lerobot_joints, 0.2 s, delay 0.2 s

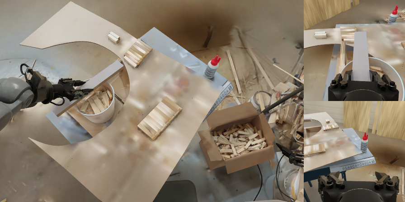R joints 42 -54 -65 124 55 -32 -51, 302 -443 251, 76 33 -57, 40 -92 1, 89. L joints 112 33 -57 -91 -87 9 28, 582 253 192, 48 -57 -67, -76 -64 0, 43. Camera 116 24 961, 45 -3 -89, -6 -100 0
{"right_j1.pos": 42.5, "right_j2.pos": -54.0, "right_j3.pos": -65.1, "right_j4.pos": 124.2, "right_j5.pos": 55.5, "right_j6.pos": -32.4, "right_j7.pos": -51.5, "right_grip.pos": 100, "left_j1.pos": 111.8, "left_j2.pos": 32.7, "left_j3.pos": -57.3, "left_j4.pos": -90.8, "left_j5.pos": -87.2, "left_j6.pos": 9.4, "left_j7.pos": 28.2, "left_grip.pos": 48}

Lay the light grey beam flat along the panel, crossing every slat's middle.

{"right_j1.pos": 42.5, "right_j2.pos": -54.0, "right_j3.pos": -65.1, "right_j4.pos": 124.2, "right_j5.pos": 55.5, "right_j6.pos": -32.4, "right_j7.pos": -51.5, "right_grip.pos": 100, "left_j1.pos": 105.0, "left_j2.pos": 33.3, "left_j3.pos": -59.7, "left_j4.pos": -101.0, "left_j5.pos": -92.7, "left_j6.pos": 17.3, "left_j7.pos": 19.9, "left_grip.pos": 0}
